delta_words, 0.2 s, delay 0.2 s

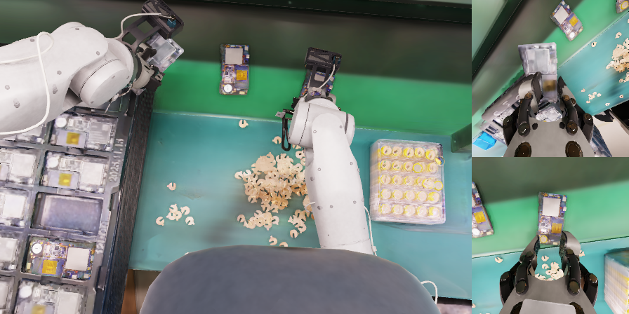R 176 974 334, 12 86 50, 97 0 -23, 39. L -159 819 346, 20 91 36, 71 12 -69, 29. Camera 1028, 0 98 21, 100 0 0

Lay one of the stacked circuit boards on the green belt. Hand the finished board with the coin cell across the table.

R right 21 down 13 away 11 cw 3 open 1 L right 67 down 76 away 34 ccw 23 close 29
